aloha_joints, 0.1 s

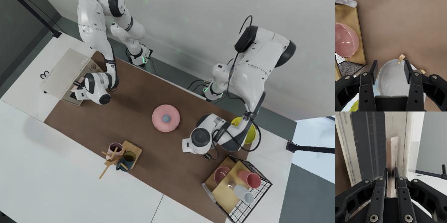R joints 21 10 -8 -119 -61 93 41, 530 -518 182, -3 -92 -40, 0 -40 92, 15. L joints -6 -5 -4 -120 21 118 4, 551 436 202, 10 33 -94, -31 -89 -34, 50. Camera 570 216 967, -19 -10 -98, -46 89 0
[-0.097, -0.094, -0.071, -2.093, 0.374, 2.065, 0.064, 0.57, 0.358, 0.180, -0.141, -2.071, -1.071, 1.630, 0.707, 0.17]

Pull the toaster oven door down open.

[-0.101, -0.114, -0.074, -2.087, 0.364, 2.044, 0.064, 0.57, 0.416, 0.276, -0.122, -2.044, -1.117, 1.527, 0.796, 0.00]
